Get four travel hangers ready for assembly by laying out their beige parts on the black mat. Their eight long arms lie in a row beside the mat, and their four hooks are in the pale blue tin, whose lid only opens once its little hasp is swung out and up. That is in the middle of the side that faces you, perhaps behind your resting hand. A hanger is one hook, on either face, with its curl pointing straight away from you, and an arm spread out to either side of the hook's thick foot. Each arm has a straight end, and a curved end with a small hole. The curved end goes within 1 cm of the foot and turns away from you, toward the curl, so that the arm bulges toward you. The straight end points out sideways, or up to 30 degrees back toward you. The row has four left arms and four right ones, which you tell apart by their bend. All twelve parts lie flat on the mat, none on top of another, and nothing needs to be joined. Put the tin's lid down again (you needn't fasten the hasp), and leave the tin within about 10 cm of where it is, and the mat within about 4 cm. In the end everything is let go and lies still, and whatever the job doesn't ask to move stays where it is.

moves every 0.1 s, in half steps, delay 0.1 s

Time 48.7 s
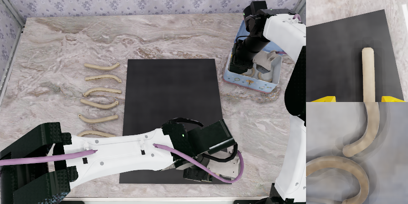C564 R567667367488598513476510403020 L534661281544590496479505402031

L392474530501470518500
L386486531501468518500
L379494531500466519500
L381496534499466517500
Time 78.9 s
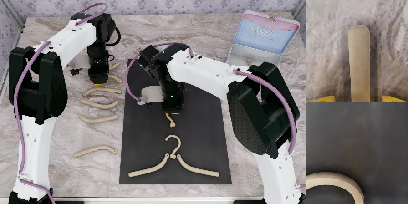C564 R513670331511599499496501600020 L447674362483599497485500599031

R508428509510508508500 L500514496498500501469
R521406515510514508500 L501510495498500501488
R534400517509522507500 L502504496500500500490
R539426514502522503500 L501502497500500500490
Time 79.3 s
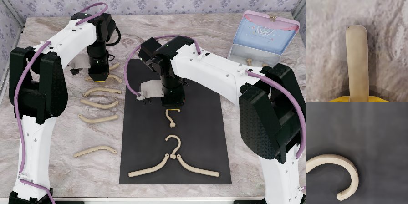C564 R512660332507600504498496600020 L447674362483599498485500599011

R544450506497522499500 L503488501503500498490
R538464501495520496500 L504474502508500498490
R526476496497556499500 L515448498511504496490
R518482499502592503500 L527422491514510496490
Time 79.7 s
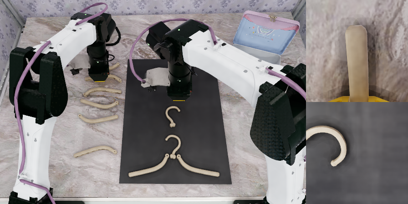C564 R517652334507600504507495600020 L447674362483599497485500599011

R516492500502592503500 L529416490516510495490
R514494501505604504500 L545410478515518493490
R511494503506612506500 L557416459511528496490
R509494504508610505500 L557430452507530496490
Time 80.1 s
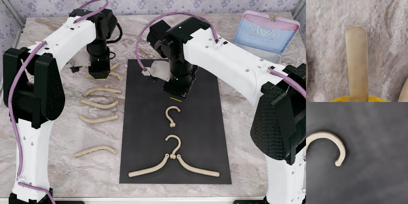C564 R518651333508600503546494588020 L450668360484599502489496599011

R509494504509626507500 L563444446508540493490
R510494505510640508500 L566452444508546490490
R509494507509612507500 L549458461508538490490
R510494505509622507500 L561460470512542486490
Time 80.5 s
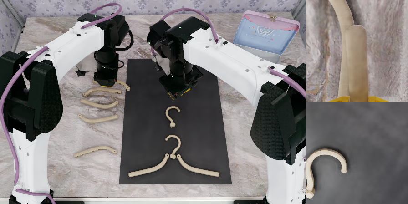C564 R518651333507600503586492550020 L458664350484599502506499600011

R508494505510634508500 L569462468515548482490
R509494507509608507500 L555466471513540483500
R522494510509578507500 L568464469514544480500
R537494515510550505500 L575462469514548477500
